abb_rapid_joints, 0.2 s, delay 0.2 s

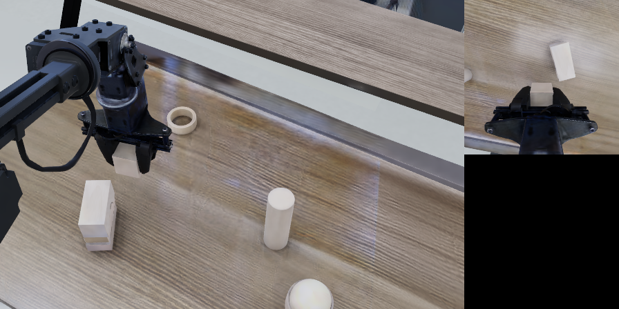R joints 16 9 16 0 68 2, 295 92 111, -1 0 -100, -22 97 0, 28. Camera 17 -181 588, 55 28 -79, 46 -89 0
MoveAbsJ [16.4,9.2,15.6,0.5,67.5,2.4], vmax, fine, tool0;
g_MoveTo 28.5;

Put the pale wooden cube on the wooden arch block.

MoveAbsJ [24.4,4.2,27.8,0.6,59.1,-5.5], vmax, fine, tool0;
g_MoveTo 15.6;
